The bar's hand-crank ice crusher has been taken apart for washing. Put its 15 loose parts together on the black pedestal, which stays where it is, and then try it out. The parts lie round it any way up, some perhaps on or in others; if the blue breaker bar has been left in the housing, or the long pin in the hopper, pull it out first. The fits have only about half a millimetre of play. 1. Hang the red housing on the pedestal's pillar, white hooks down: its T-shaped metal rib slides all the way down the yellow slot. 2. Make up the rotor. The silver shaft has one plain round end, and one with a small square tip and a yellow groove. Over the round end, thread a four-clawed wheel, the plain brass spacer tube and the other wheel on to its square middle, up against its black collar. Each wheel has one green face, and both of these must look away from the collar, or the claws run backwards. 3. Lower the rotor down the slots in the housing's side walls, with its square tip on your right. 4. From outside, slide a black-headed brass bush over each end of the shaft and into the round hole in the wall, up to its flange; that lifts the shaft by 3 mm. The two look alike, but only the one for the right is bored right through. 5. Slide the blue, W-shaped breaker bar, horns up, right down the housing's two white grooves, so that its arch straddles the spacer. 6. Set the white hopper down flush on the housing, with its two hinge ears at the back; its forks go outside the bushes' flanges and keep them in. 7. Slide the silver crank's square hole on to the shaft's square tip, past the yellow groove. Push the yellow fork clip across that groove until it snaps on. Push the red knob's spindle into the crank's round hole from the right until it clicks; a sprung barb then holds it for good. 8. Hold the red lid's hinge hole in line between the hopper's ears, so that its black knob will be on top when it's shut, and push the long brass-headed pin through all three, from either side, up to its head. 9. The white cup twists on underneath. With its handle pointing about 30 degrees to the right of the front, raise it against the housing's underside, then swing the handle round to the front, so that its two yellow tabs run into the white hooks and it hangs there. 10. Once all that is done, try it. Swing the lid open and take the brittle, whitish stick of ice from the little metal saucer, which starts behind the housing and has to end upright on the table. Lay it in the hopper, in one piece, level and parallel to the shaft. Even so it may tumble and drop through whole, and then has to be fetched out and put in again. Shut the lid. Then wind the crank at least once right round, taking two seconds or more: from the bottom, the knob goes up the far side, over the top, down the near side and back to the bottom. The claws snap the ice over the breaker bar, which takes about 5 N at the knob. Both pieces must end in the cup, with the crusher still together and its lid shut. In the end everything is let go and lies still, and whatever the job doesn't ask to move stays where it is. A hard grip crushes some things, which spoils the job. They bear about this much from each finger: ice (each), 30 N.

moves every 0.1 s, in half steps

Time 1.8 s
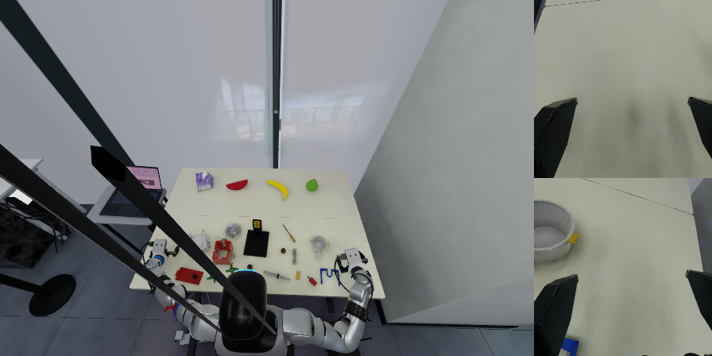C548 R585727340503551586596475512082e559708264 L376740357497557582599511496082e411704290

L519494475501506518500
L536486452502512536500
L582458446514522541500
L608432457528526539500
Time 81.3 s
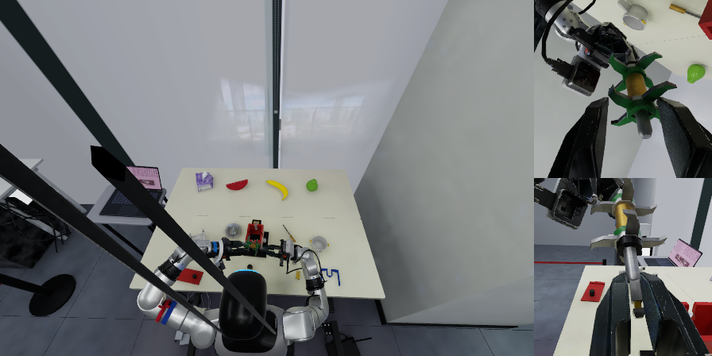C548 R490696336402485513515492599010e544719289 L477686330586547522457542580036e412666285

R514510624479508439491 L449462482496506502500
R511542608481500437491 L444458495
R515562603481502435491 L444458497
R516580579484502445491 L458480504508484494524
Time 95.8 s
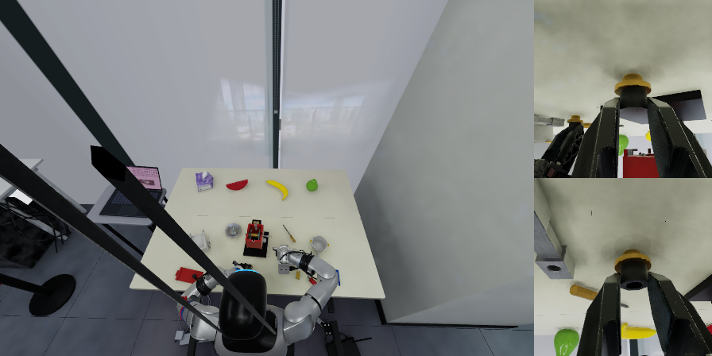C548 R515748352503587549400500505019e549693306 L474746334539576552419500559019e421717291

R498500500500500500482 L500502498500500500482
R498494500 L498494500
R498486498 L500486500
R496464500 L500464500
R498442502 L500444502
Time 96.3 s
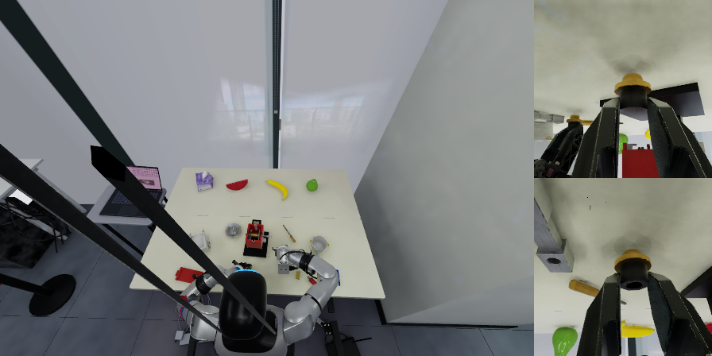C548 R514745352503587549400501504019e549692306 L474743334538576553419500559019e421716293

R500454502 L502458498
R500478500 L504480496
R500492502 L502494498
R500492504 L500494502
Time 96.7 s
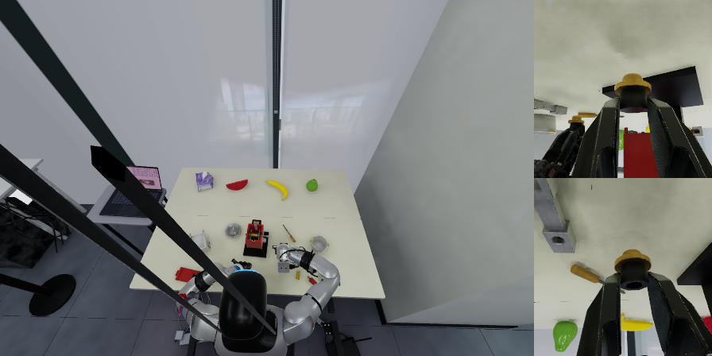C548 R514742351502587549400501504019e549690306 L474739333538577552420500559019e420714295

R502492504 L500494504
R502492504 L500496504
R500494504 L500496502
R500496502
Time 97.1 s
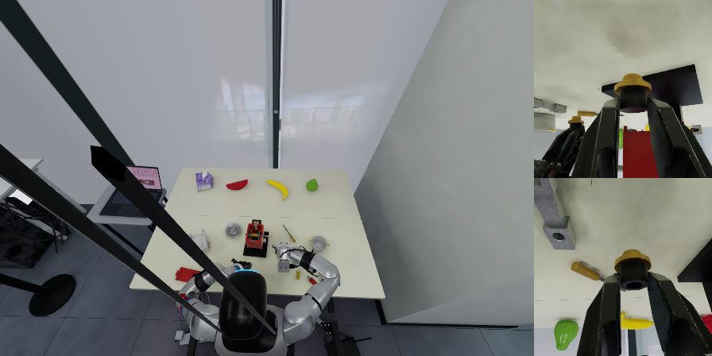C548 R514741352502587549400500504019e550690306 L474739333539576552419501559019e420714295

hold
hold
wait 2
R514480501495512512490 L482480507494496490490
R528460501489522527490 L467460514489492482490
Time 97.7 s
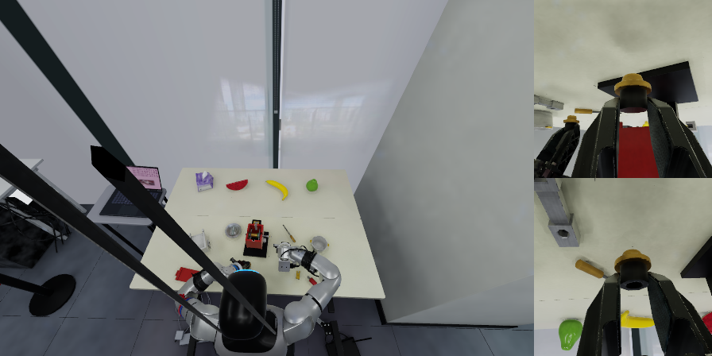C548 R516739352501588548400497509019e551688305 L472737334539576552418502558019e419712294

R534446502480534541490 L457448522476484465490
R528444503476540551490 L457444526468478449490
R518448503472542555490 L455448534463472442490
R512454505473542557490 L458450540465470439490
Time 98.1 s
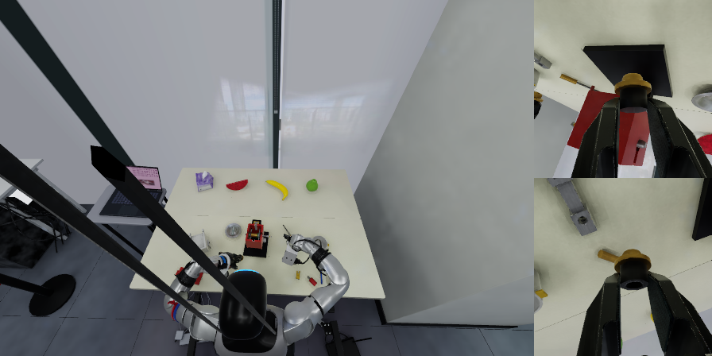C548 R522729352487592537410473535019e555683301 L464728339552572545416534543019e412706291

R502464508471540559490 L462458546465470439490
R500468510471540559490 L462466550463472442490
R492476510471538559490 L468472551463472442490
R484482511471536561490 L472476551463472442490
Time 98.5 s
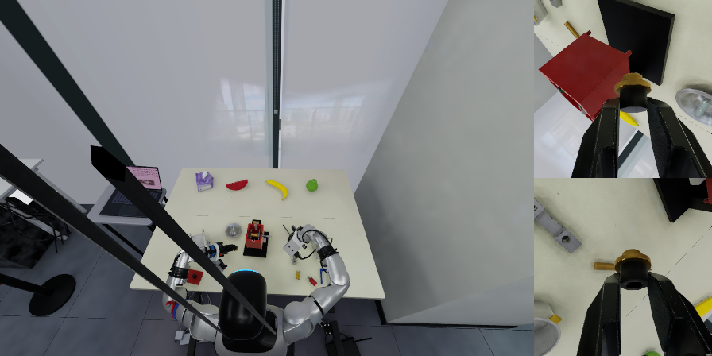C548 R522724354463589527435454561019e555683301 L457723348567561543428567518019e412704293

R476490509471536561490 L482488547461472442490
R474490511471536561490 L488490547461472440490
R466494512471536563490 L496496544463470440490
R462498512471534563490 L502496544463470442490
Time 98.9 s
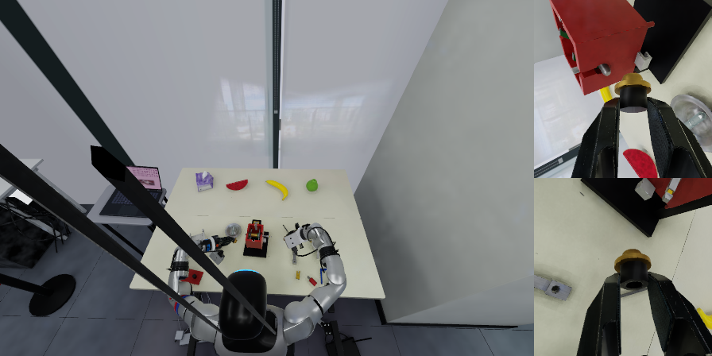C548 R517723356439576523468450580019e553688302 L456723356578545543455588489019e415705297

R458502512473534565490 L512498542465470441490
R455500514475534565490 L516502541465470441490
R454500512479530559490 L525506533470474451490
R456500512482526553490 L527510525474478461490
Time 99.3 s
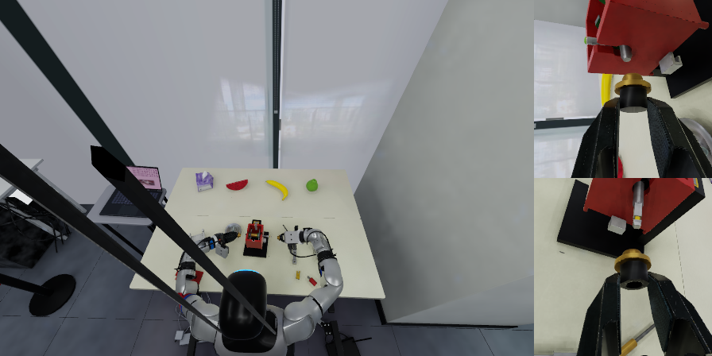C548 R509725358420553527502457590019e552694302 L460725362582529550488593466019e420709299

R472498507489516533490e494532494 L519506513485488477490
R486496503497506516490 L510498506495496488490
R496494502 L502496502
L500496502
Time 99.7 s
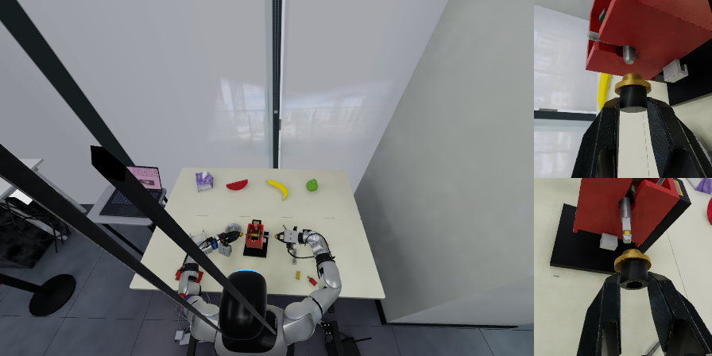C548 R507724359416546530511460591019e552698301 L462726363582526552495592461019e421711299

L502494500
L502494500
L502492500
L502496500
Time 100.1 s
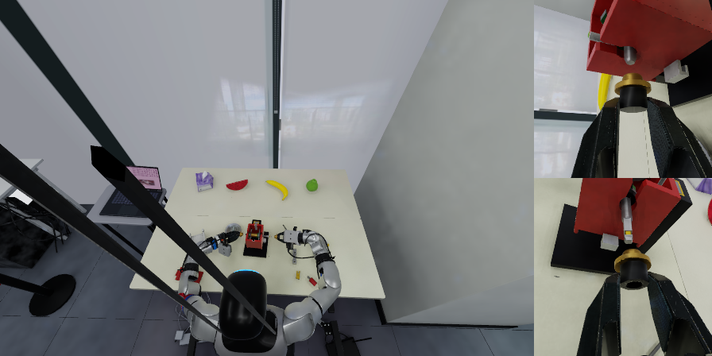C548 R507724358416546529511461591019e552698301 L462725363582526551496592461019e421711299

hold
hold
hold
hold
L506500500
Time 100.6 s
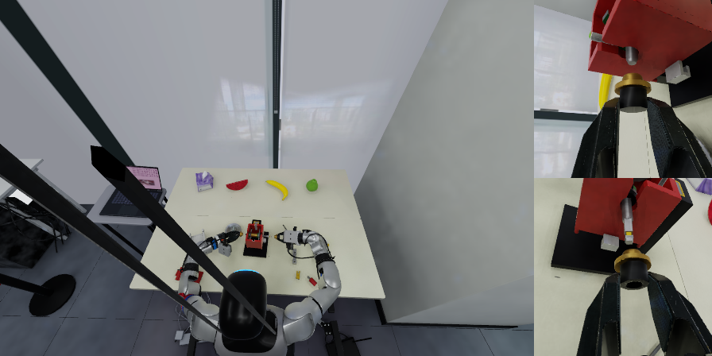C548 R507724358416545529510460591019e552698301 L462725364582525552496592461019e421711299

L512500501504500502490
L512500499
L510506498
L508506498
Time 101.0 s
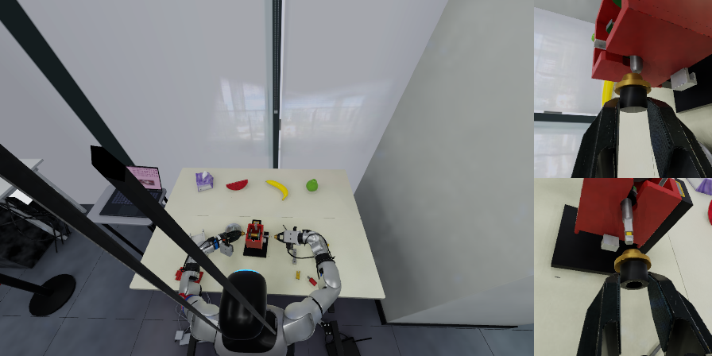C548 R507724358416545529510460591019e552698301 L464724364582524552496593463019e421712299

L510506500
L510506500
L508506498
L508506496
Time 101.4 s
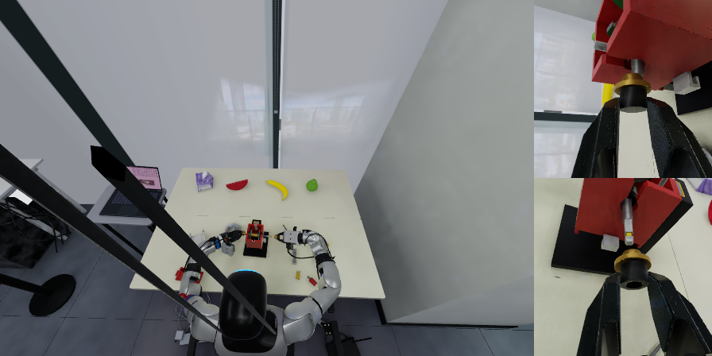C548 R507724358416545529510460591019e552698301 L465724364581524553496593463019e422712298

L510504496
L512504495
L512504493
L514504491
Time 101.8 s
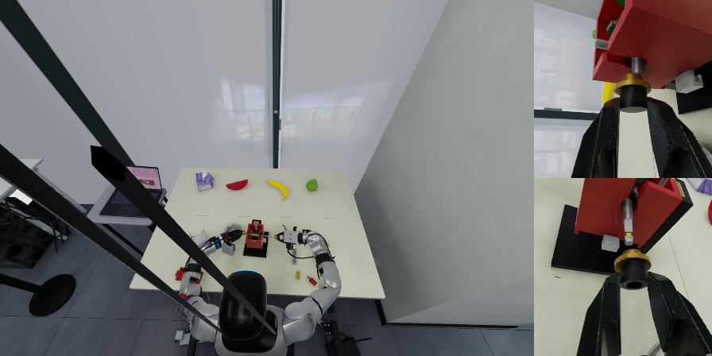C548 R507724358416545529510460591019e552698301 L465724364581524554497593463019e422712298

L516502493
L500500500500500500490
hold
hold
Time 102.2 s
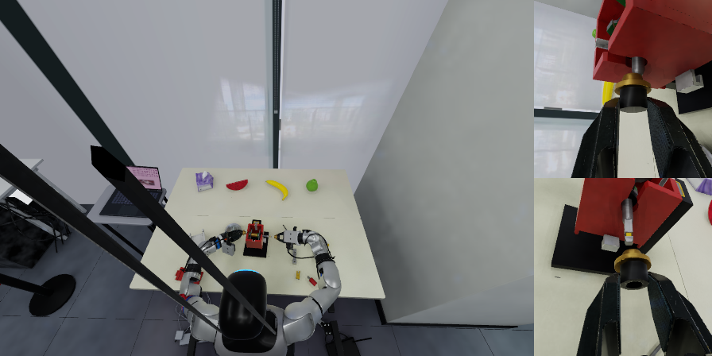C548 R507724358416545529510460591019e552698301 L465724365580524554497593463019e422713298

hold
hold
hold
hold
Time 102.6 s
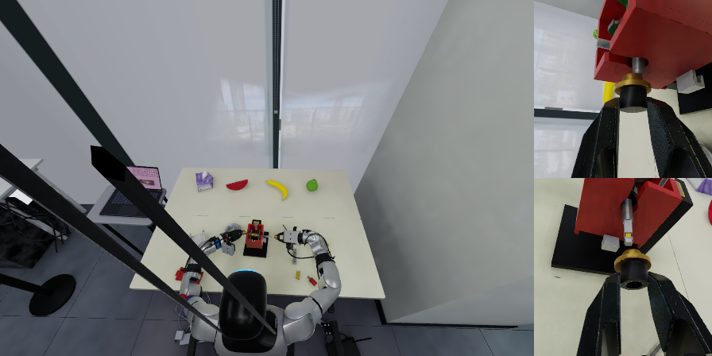C548 R507724358416545529510460591019e552698301 L465724365581524554497593463019e422713298

hold
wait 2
L496504496498502502490
L492506494
L492504494
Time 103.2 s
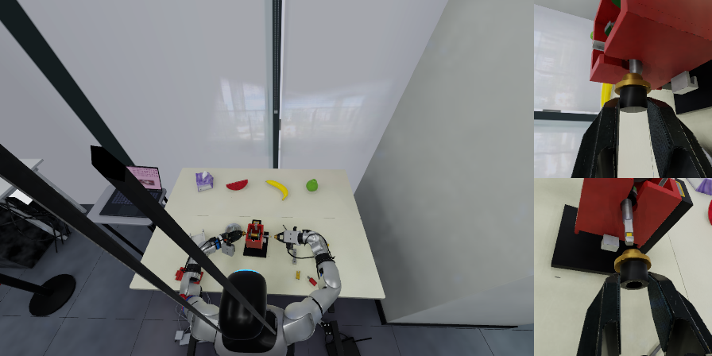C548 R507724358416545529510460591019e552698301 L465725364581525553495593463019e422713298

L494502496
L496504498
L496504498
L494502500
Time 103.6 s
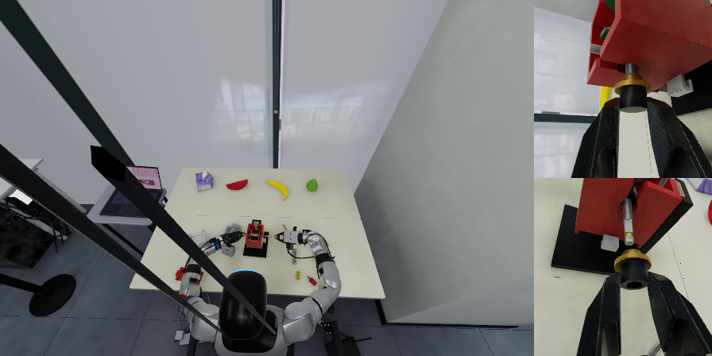C548 R507724358416545529510460591019e552698301 L466725363582525552495593463019e421713297

L494502502
L494500502
L494500502
L494500502
L494500502
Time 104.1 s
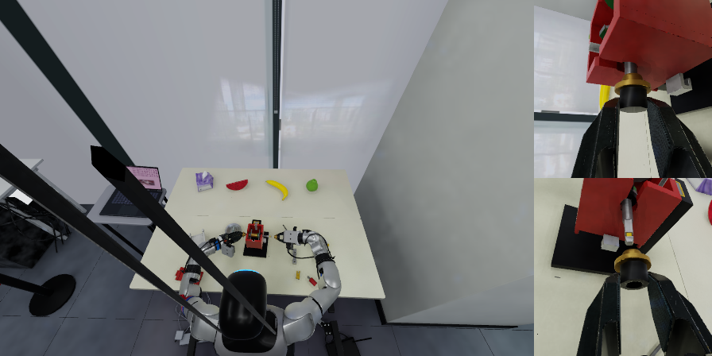C548 R507724358416545529510460591019e552698301 L465725363581526553495593462019e421713297

hold
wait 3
L504500502500502498490
L508500502
L510498502
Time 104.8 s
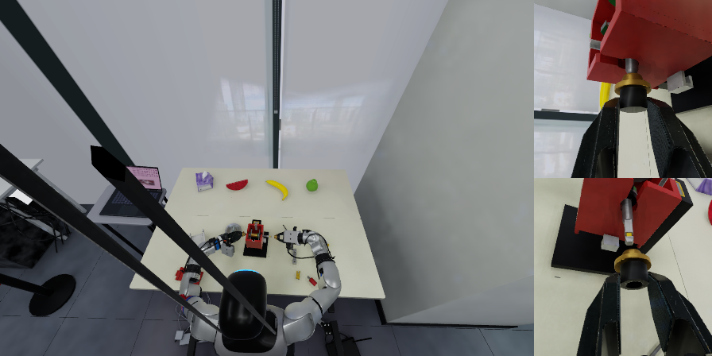C548 R507724358416545529510460591019e552698301 L465725363581525553496592462019e421713297

L512498499
L512494499
L512494497
L512494495
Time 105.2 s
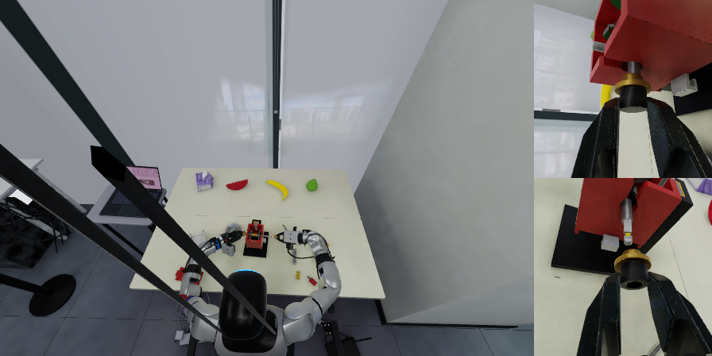C548 R507724358416545529510460591019e552698301 L466725364581525553497593462019e422713297

L512496495
L510498496
L510500498
L510500496
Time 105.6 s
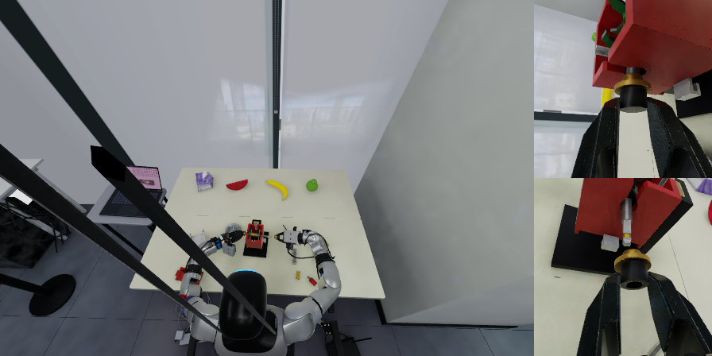C548 R507724358416545529510460591019e552698301 L467724364581525553496593463019e422713297

L510502496
L512502495
L512504497
L512504497
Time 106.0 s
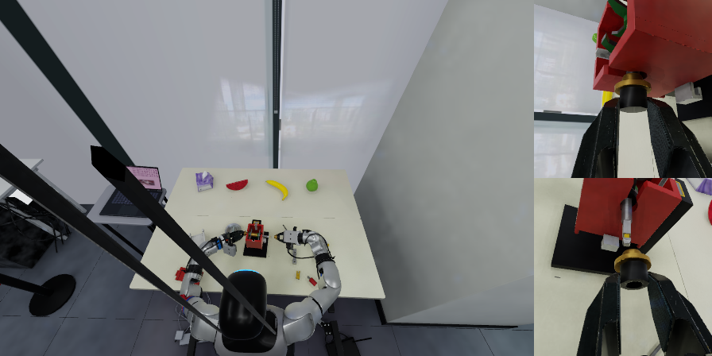C548 R507724358416545529510460591019e552698301 L467724363581524553497593462019e422713297

L510504496
L512504495
L514502495
L516502493
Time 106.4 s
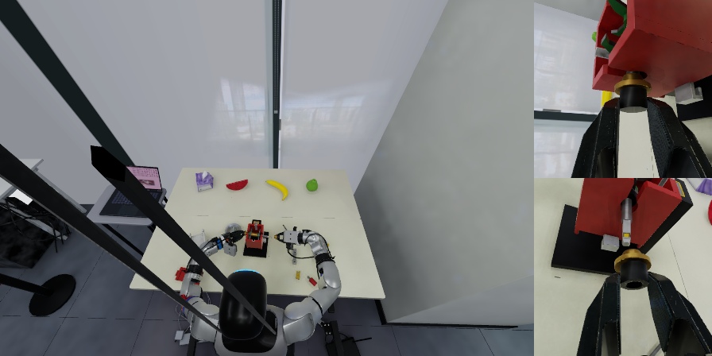C548 R507724358416545529510460591019e552698301 L468724364581525554497593462019e422714297

L516502493
L516502493500506502490
L516502493500506502490
L516502493500506502490
L516502493500506502490
L516502493502506502490
L516502493502506502490
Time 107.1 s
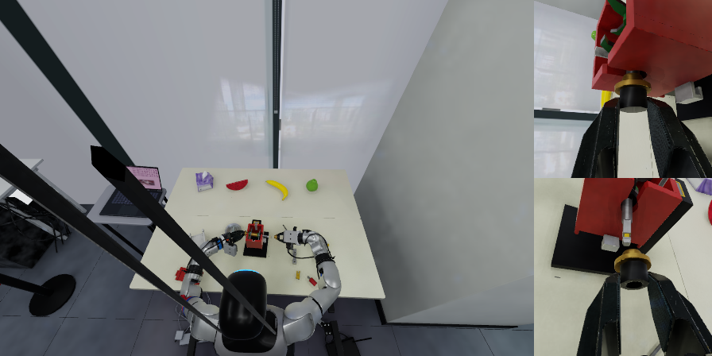C548 R507724358416545529510460591019e552698301 L468724364580525554497592462019e422714297

L516502493502506502490
L516500493500508500490
L500500500500500500490
hold
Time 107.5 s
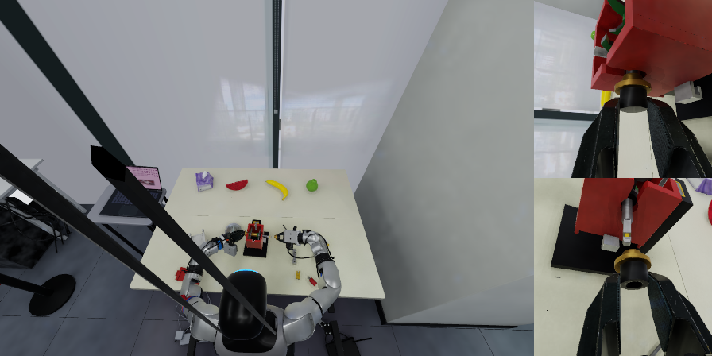C548 R507724358416545529510460591019e552698301 L468725364580525554497592462019e422714297

hold
hold
hold
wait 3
L502500498502506502490
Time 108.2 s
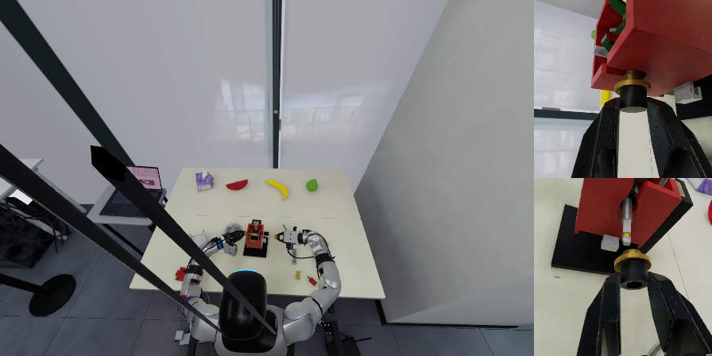C548 R507724358416545529510460591019e552698301 L468724364580525554497592462019e422714297

L504500496502510502490
L504502494500508502490
L504502492
L504502490
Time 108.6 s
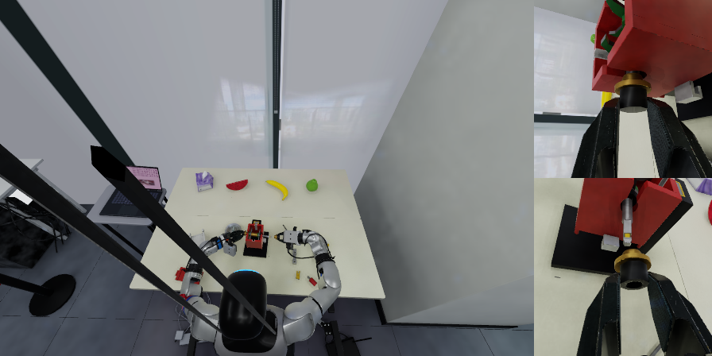C548 R507724358416545529510460591019e552698301 L468724363581525552495593463019e422713298

L504502490
L504500492
L504500496
L504500496
